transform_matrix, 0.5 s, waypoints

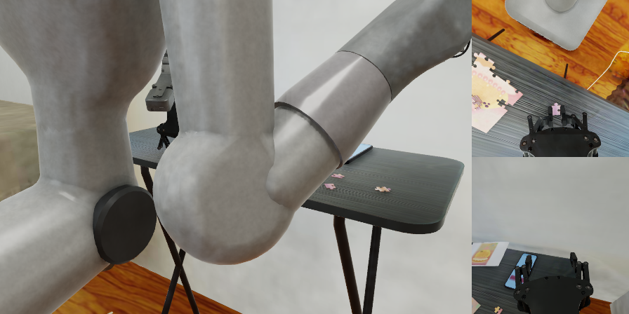R 459 -315 232, 92 28 -26, 29 -96 -2, 70. L 300 118 10, 0 0 -100, -52 85 0, 13. Camera -292 -451 238, 78 56 -28, 58 -82 0
right matrix: 0.254 0.287 0.924 0.459 0.053 -0.958 0.283 -0.315 0.966 -0.023 -0.258 0.232; gripper: 0.070
left matrix: -0.854 -0.520 0.002 0.300 -0.520 0.854 0.003 0.118 -0.003 0.001 -1.000 0.010; gripper: 0.013

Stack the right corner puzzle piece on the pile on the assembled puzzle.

left matrix: -0.855 -0.518 0.006 0.299 -0.518 0.855 -0.005 0.117 -0.003 -0.007 -1.000 0.017; gripper: 0.006
